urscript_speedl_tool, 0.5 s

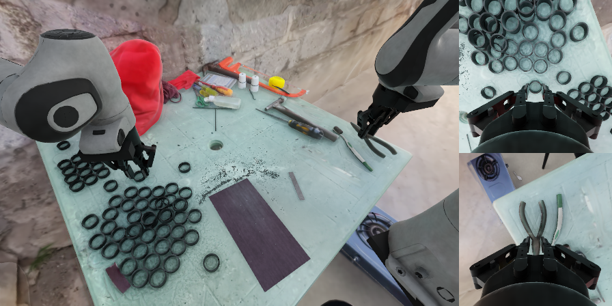R 418 423 487, 0 100 -1, -96 0 -28, 25. L -240 439 346, 0 100 0, -99 0 -11, 29. Camera 464, 0 73 69, 100 0 0

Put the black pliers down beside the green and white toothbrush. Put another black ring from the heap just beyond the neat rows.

speedl(in_tool([0.001, -0.001, 0.023, 0.00, 0.00, 0.00]), a=5) # right
rq_move(255) # right
speedl(in_tool([0.000, 0.000, 0.000, 0.00, 0.00, 0.00]), a=5) # left
rq_move(254) # left
